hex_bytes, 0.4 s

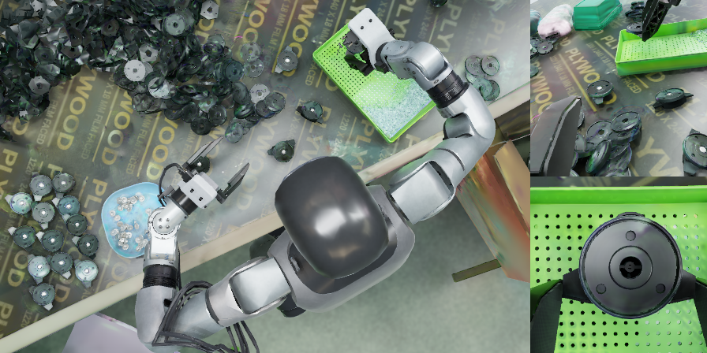R 197 1132 343, -32 86 38, 77 0 64, 60. L -54 1035 117, 70 10 71, 69 19 -70, 62. Camera 1195, 1 100 8, 100 -1 0

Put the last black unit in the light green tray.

7357FA92480080080067680080080080080080039F
